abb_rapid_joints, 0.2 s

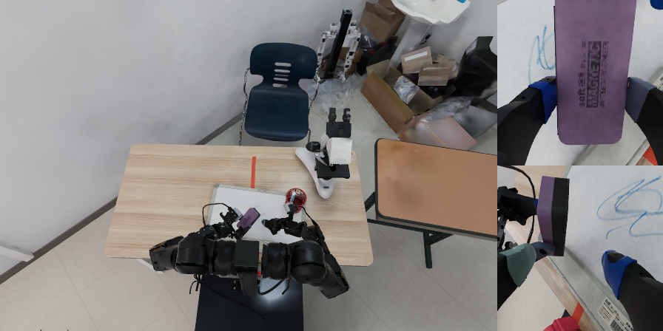R joints -8 32 -17 88 72 28 -31, 230 -63 127, 35 82 -46, 37 -57 -73, 56. L joints -11 -42 62 89 -39 -6 -3, 232 27 95, 47 -71 -52, -76 -63 18, 49. Camera -166 -7 1316, 49 3 -87, 6 -100 0
T_ROB_R: MoveAbsJ [-8.0,31.6,-16.7,87.6,72.2,28.2,-31.4], vmax, fine, tool0;
T_ROB_R: g_MoveTo 55.5;
T_ROB_L: MoveAbsJ [-11.3,-42.3,62.4,88.8,-39.3,-5.6,-2.6], vmax, fine, tool0;
T_ROB_L: g_MoveTo 48.7;

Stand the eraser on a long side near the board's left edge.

T_ROB_R: MoveAbsJ [-4.8,29.5,-17.6,86.8,76.8,25.9,-34.5], vmax, fine, tool0;
T_ROB_R: g_MoveTo 56.3;
T_ROB_L: g_MoveTo 8.9;
